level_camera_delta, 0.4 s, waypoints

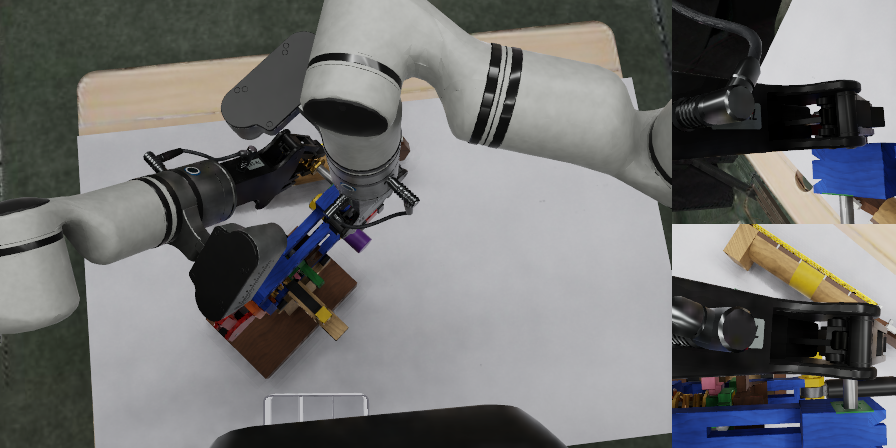R 31 742 158, 5 100 -5, 70 0 72, 18. L -29 745 214, 58 70 42, -49 71 -51, 18. Camera 1018, 0 98 19, 100 0 0

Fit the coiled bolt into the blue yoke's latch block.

R500500500500500500482 L505500495499500499482
